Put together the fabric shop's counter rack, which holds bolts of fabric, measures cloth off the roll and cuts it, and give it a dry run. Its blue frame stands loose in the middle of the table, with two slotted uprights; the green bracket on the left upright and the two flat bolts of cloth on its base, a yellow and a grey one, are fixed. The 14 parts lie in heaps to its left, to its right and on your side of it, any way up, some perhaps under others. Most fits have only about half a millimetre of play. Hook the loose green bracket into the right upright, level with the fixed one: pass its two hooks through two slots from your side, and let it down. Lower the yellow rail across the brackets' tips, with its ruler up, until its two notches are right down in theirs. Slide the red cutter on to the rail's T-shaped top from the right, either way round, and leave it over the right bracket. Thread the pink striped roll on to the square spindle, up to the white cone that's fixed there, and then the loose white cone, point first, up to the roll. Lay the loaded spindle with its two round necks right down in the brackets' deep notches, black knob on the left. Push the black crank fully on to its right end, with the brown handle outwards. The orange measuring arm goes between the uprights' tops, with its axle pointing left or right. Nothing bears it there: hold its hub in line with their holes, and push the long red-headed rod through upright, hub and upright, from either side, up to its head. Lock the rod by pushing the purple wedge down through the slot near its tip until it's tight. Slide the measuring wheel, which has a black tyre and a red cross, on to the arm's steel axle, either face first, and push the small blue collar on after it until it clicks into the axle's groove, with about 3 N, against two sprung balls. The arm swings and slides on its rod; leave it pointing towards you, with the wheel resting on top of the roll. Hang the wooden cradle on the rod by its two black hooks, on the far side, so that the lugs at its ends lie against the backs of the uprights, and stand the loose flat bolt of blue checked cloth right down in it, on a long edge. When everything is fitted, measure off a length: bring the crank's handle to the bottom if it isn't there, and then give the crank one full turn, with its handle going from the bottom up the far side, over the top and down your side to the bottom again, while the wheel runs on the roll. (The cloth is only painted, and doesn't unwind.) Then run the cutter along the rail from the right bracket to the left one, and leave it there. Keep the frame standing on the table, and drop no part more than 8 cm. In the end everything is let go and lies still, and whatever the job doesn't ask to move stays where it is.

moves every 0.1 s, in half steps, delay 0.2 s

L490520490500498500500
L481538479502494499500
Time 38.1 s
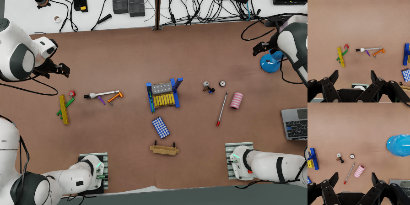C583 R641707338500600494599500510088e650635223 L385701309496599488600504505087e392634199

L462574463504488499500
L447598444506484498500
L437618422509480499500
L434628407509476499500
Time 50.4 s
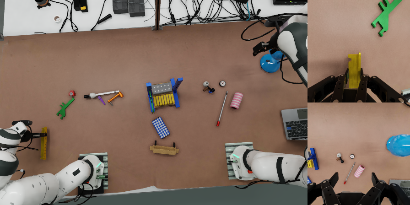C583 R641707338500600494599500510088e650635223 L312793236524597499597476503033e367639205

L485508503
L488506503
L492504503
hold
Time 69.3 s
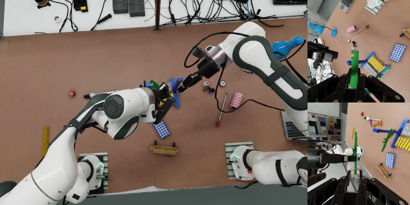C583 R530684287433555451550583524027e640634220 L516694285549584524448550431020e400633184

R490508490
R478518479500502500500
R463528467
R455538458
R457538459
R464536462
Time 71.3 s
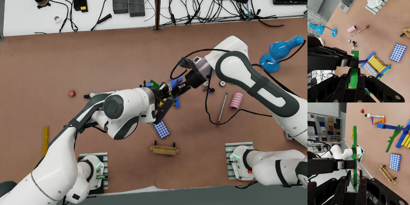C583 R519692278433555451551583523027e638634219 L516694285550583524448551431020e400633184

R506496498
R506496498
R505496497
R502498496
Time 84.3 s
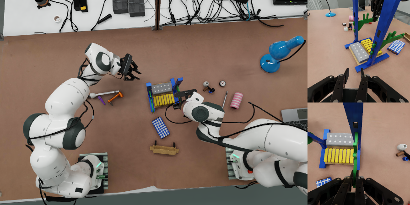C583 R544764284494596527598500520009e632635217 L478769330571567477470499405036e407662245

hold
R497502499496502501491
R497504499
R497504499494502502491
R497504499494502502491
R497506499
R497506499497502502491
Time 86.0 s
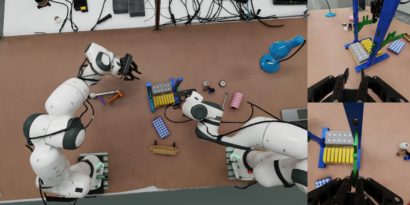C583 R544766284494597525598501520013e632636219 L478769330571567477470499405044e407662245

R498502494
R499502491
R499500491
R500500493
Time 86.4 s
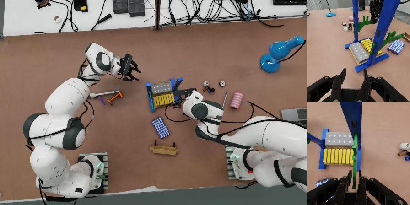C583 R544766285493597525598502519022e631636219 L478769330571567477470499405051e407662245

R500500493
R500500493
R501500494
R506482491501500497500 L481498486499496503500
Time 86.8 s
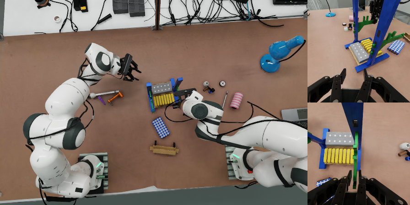C583 R543766285493597525598502520022e631636219 L478769330571567477470499405051e407662245

R509464489 L464496472496490505500
R512432482 L430494444491482511500
R520402479504500495500 L402490421489474515500
R552406484505500494500 L377486398485466517500
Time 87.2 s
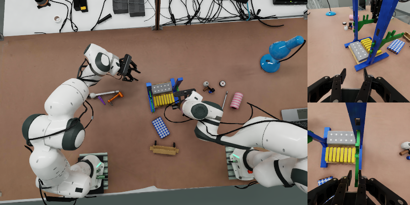C583 R542766283492597523598503520022e632636218 L476770329570568478471498404051e407661243

R584422491508500494500 L358482381483462521500
R599452495507502495500 L349482371481458522500
R605476498505502494500 L346482368481458522500
R583488501504502495500 L345486366483458524500
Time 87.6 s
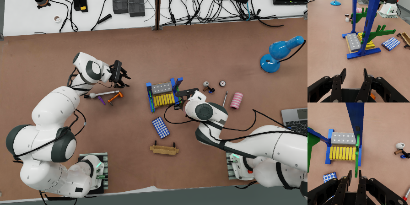C583 R545755281492597523598503522022e636633209 L459770318566573483487489401051e403650233

R554490502 L346488370481458525500
R531488503 L346490375481458525500
R519488504 L347490379481456525500
R517488503 L346490385482456527500
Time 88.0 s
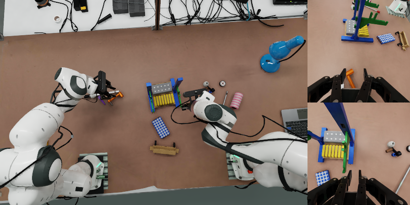C583 R555754281494597523598500521022e640631202 L436769300560579489510479403051e396639216

R517488503 L347490387482456527500
R517488503 L348490391482456527500
R514490503 L348490395484454526500
R508492502 L345492400484452526500
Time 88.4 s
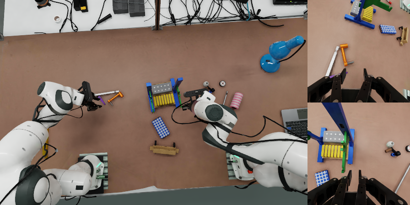C583 R556754281495597524598500521022e641631202 L412769284550586492534472410051e391634199

R503496501 L344494403483452529500
L342496407483450529500
L341498413482450530500
R497504499 L340502418482450530500
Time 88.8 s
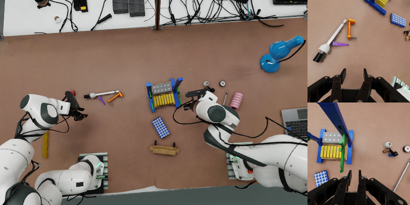C583 R558752281495597525598500521022e642631199 L388770269539592493557470424051e388632186

R497504499 L336504421480450531500
R497504499 L334506424480448531500
R496504501 L332510428478448532500
R496504501 L330512432478446532500
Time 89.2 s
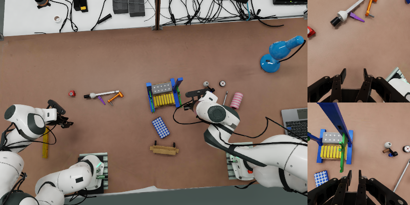C583 R558752281495597525598500521022e642631199 L367771257528596492576472441051e388632179

R496504501 L325516436477446533500
R496504501 L322522442475446534500
R496504501 L317528448472446534500
R496504501 L335532460473452528500
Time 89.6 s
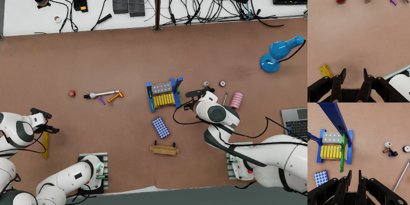C583 R558752281495597525598500521022e642631199 L340773244514598488594483470051e388632179

R496504501 L353534470475458524500
R496502501 L384540480481470518500
R496502501 L409544484483478514500
R496500501 L439548489488488508500
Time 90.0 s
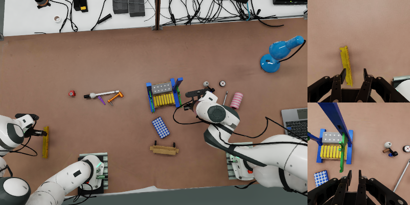C583 R558753281495597525598500521022e642631199 L319776236504598480600495495051e382633187

R497498502 L459548489492494506500
R495498503 L470536492493496505500
R497498502 L474522494495498503500
R497498502 L476510497
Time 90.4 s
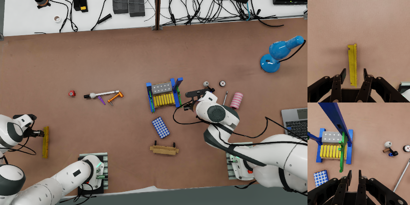C583 R558753281495597525598500521022e642631200 L313782235503597476600498502051e376635195

L476502500
L476500500
L476500500
L480502499
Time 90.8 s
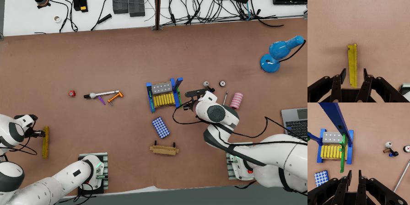C583 R557753281495597525598500521022e641631200 L313784234503597476600498503051e375635197

L487504499
L494506499
L498504501
hold
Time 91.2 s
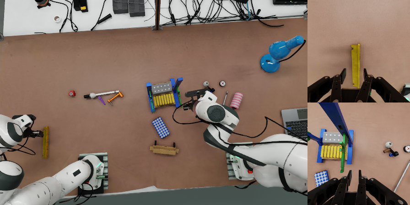C583 R557753281495597525598500521022e641631200 L310784234501597475600499503051e374636198

L504498502
L504496502
L506496501
L506496501
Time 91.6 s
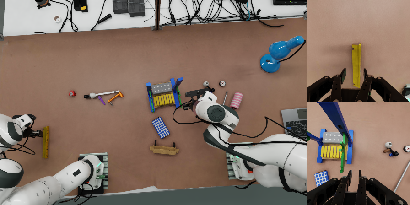C583 R557753281495597525598500521022e641631200 L309784234501597474600499503051e373636199

L504496499
L504496499
L503496498
L503496498
L503514493
L505534489
L504554485
L504574481
L502578482
L499576481
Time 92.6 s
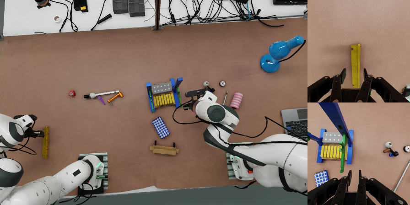C583 R557753281495597525598500521022e641631200 L310786234502597474600499503051e373636200

L497562485
L495550489
L494538492
L495530493
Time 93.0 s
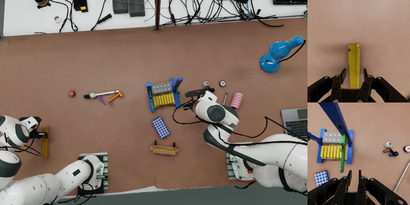C583 R557753281495597525598500521022e641631200 L311796231502597474600499503051e368639206

L494522495
L495516496
L495514496
L493512497
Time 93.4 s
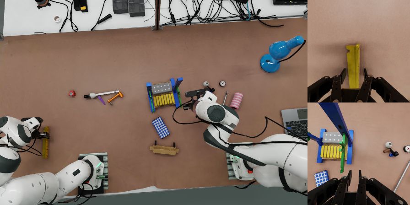C583 R557753281495597525598500521022e641631200 L311799230502597474600499503051e367640208

L493512497
L495512496
L495512496
L498510497
L499506496
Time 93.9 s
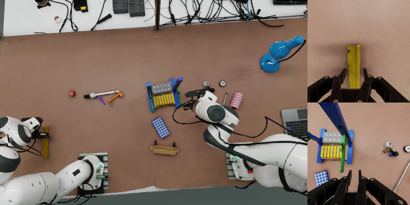C583 R557753281495597525598500521022e641631200 L310799230502597475600499503051e366641208

hold
hold
L500496500
L501496502
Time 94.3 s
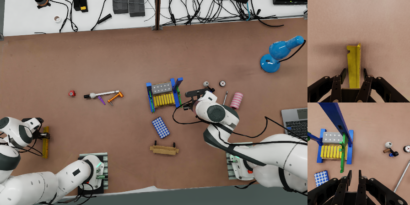C583 R557753281495597525598500521022e641631200 L310801230502597474600499503051e365641209

L501496502
L501496502
L501496502
L501496502
L501496502
L501496502498500501460
L501496502498500501460
L501496502500498500460
L501496502500498500467
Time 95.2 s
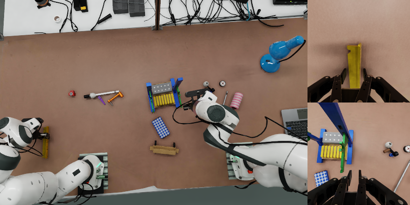C583 R557753281495597525598500521022e641631200 L310801230501597474600500503041e365641209

L500496500500498500467
L500496500500498500467
L500496500
L500496500
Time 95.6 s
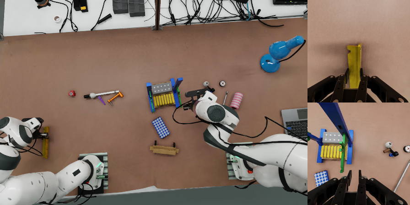C583 R557753281495597525598500521022e641631200 L310801230501597474600500503033e365641209

L503496501
hold
hold
hold
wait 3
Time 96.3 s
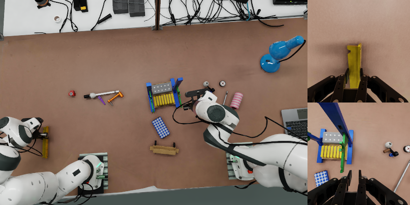C583 R557753281495597525598500521022e641631200 L310800230501597474600500504033e366641209

hold
R517486500 L502482499
R536470502 L502462499
R554454502 L507436500500504500490
R570442500 L512414504500510500490
R571442495 L542400508494530499490
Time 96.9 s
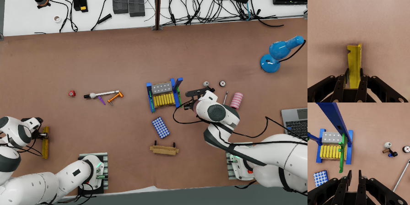C583 R559752282495597525598499521022e642631199 L310798230502596473600499504033e367640207

R564448488 L571394512491550497490
R544464482 L607392519485574493490
R525480480 L631392524482590491490
R512492479 L640394528477600491490
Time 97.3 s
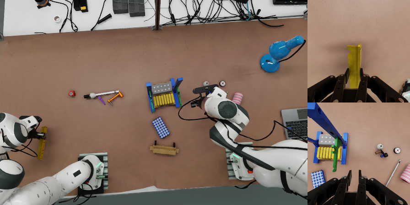C583 R566745284496597525598498521022e646631192 L314787231500595470600499495033e374636199

R506498481 L642396527475602493490
R503500483 L637400527475604495490
R503498486 L633404528473604496490
R502496489 L631410529473604499490
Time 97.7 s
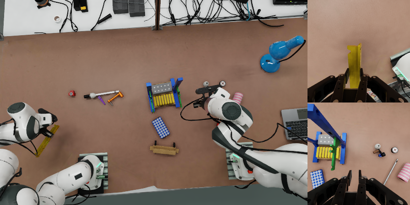C583 R569743284496597526598498521022e648631189 L335771235490592461588490454033e388632183

R501494494 L635414531471604500490
R501496497 L640420535470602501490
L647426535467602501490
L651432537465600502490
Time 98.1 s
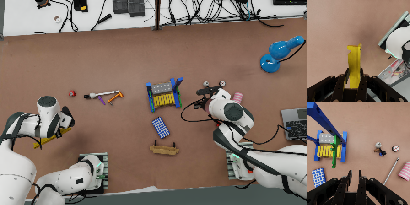C583 R570743282495597525598500521022e650631188 L357756239465584459549479415033e395634167

L655434542463600503490
L660436546463598506490
L664442548461598510490
L670450546459596514490
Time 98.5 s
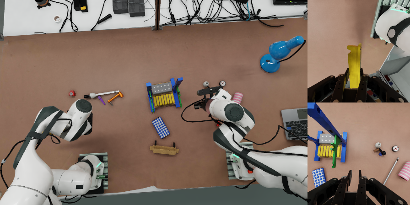C583 R570742281495597525598500521022e650631187 L378745243442576470504466406033e394635162

L673460547458596517490
L675472550458596524490
L675478557459596528490
L678486558460596534490
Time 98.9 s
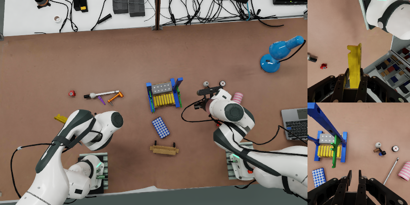C583 R570742281495597525598500521022e650631187 L400736247427567492465452419033e394635163

L683494559463596538490
L687504556465596541490
L690512554469596543490
L692520550473594545490
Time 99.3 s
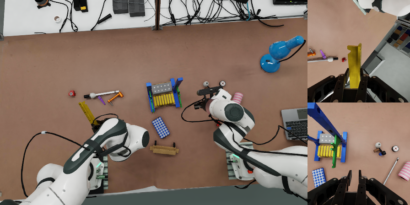C583 R570742281495597525598500521022e650631187 L422731254419554523443436449033e399633172

L694528546475594549490
L697536544479592551490
L698544541482590551490
L699554539487590552490
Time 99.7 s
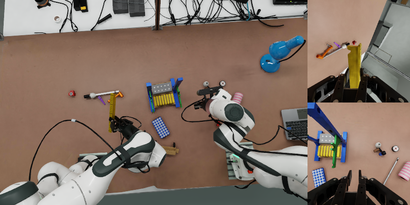C583 R570742281495597525598500521022e650631187 L447730261428539558443420482033e408634183

L699562536492588552490
L700570533497588553490
L700578530502586552490
R498498504 L693586528507582549490
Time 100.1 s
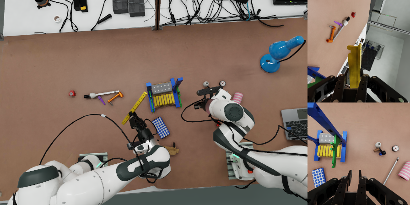C583 R570743281495597525598500521022e650631187 L474732268455522586462408503033e417637193

R498498504 L682592525510576546490
R498498504 L651594523510562539490
R498498504 L625592519508550533490
L589592514504532527490
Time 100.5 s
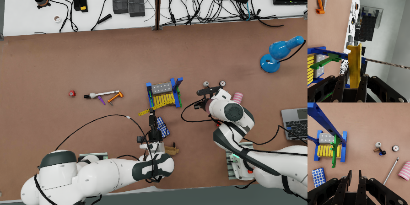C583 R570743281495597525598500521022e650631187 L501737273493506600485401505033e426643203

L567590510502522521490
L544586504499512516490
L530586501496506512490
L521572498495502511490
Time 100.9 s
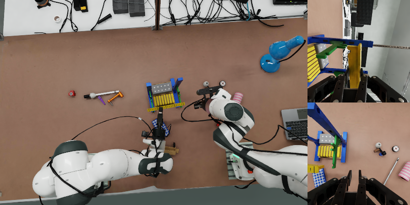C583 R569743282495597525598500521022e650631187 L513746275511500599494400501033e433649210

L518558498494500509490
L516546499493500507490
L516538499493500507490
L514536500493500507490
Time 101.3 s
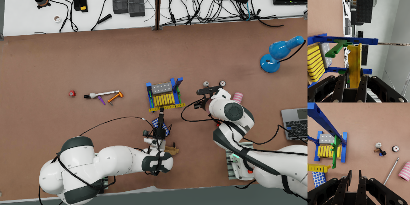C583 R569743282495597525598500521022e650631188 L514751275513500599497400500033e437652213

L512538499493500507490
L512538499493500507490
L509532499495500506490
L507520500
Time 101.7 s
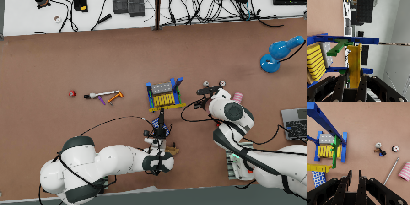C583 R569743282495597525598500521022e650631188 L515752275512501599498400501033e437653214

L506508501
hold
L500492500
L497492499
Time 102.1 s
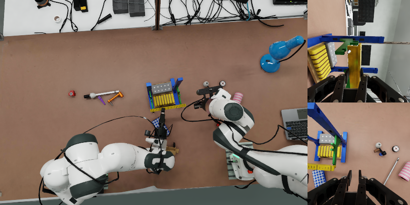C583 R569743282495597525598500521022e650631188 L516757275512503599500400503033e439656216

L497492499
L497492499
L497492499
L497494499
L497494499
L496494498
L496494498
L494496499
L494498499
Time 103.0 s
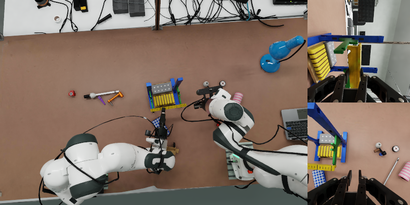C583 R569743282495597525598500521022e650631188 L516756276512503599500400503033e439655216

L493500497
L494502499
L496502501
hold
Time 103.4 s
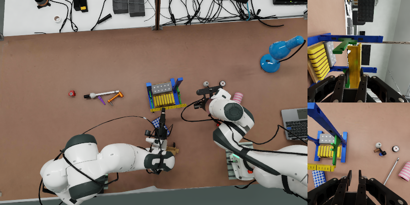C583 R569743282495597525598500521022e650631188 L516755275513503599500400503033e439655215

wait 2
L498500501492498498490
L500500500486498497490
L498498501481496496490
L494496499478494496490
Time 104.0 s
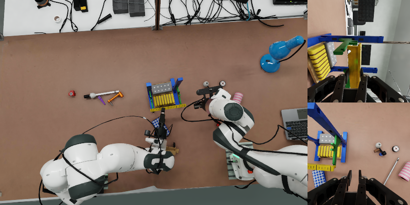C583 R569743282495597525598500521022e650631188 L516756275513504599500400504033e438654215

L491496497479492497490
L489496495481492501490
L488498493487492502490
L490500492491494501490
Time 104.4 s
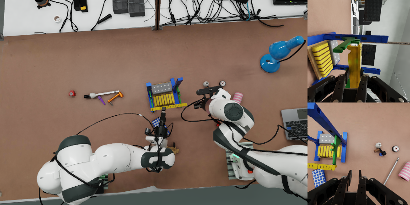C583 R569743282495597525598500521022e650631188 L517756276513513598498401514033e434651214

L490504492496494501490
L491506494496494501490
L491506494496494501490
L495502496497494499490
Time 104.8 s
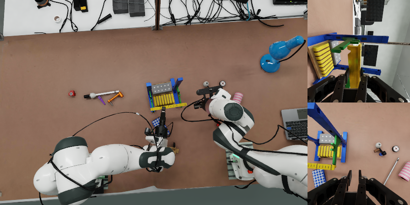C583 R569743282495597525598500521022e650631188 L516755276513517598498401517033e433650213

hold
hold
L502496503
L502496503
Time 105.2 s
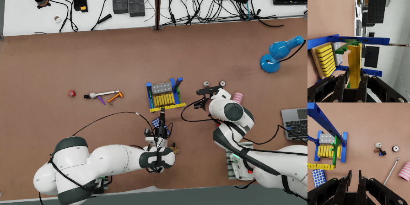C583 R569743282495597525598500521022e650631188 L515756275511518598498402519033e433650213

L502496503
L504498502
hold
hold
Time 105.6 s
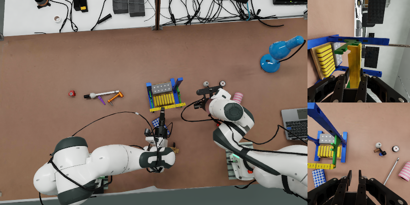C583 R569743282495597525598500521022e650631188 L515756276510518598497402519033e432650213

hold
L501504497
L501504497
L501508497
L501512497
L501518497
L501522497
L502524499
L503526498
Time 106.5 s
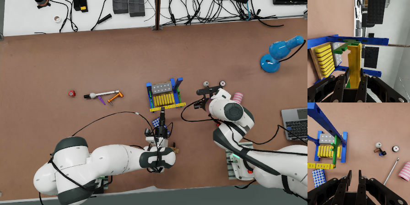C583 R569743282495597525598500521022e650631188 L515755276510518598498402518033e433650213

L504522499
L507520500
L510516500
L512514499
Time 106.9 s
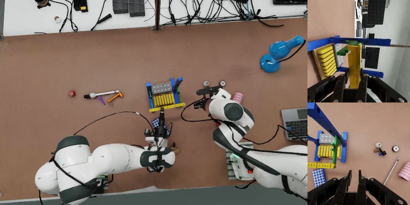C583 R569743282495597525598500521022e650631188 L514758275509519598499402519033e433651214

L511512498
L508512497
L507512500
L507512503
